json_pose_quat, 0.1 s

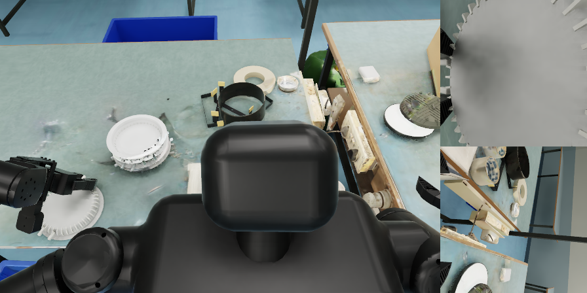R 268 -433 144, 88 38 -28, 40 -91 4, 94. L 332 458 14, 52 -18 -83, 34 94 1, 42. Camera -155 44 769, 63 3 -78, 0 -100 -3
{"right": {"position": [0.268, -0.433, 0.144], "rotation": [0.107, -0.781, -0.178, -0.589], "gripper": 0.094}, "left": {"position": [0.332, 0.458, 0.014], "rotation": [0.284, 0.168, 0.943, -0.047], "gripper": 0.042}}

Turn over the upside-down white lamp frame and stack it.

{"left": {"position": [0.317, 0.464, 0.011], "rotation": [0.280, 0.165, 0.944, -0.047]}}
